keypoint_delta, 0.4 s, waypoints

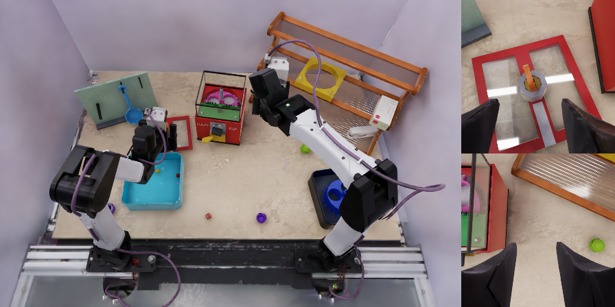R 128 722 569, 10 59 80, 99 -3 -10, 44. L -213 899 576, 14 37 92, 99 0 -15, 68. Camera 963, 2 88 48, 100 -2 0

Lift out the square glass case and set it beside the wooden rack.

R417518527502457525510463519 L501499497495502500504502499
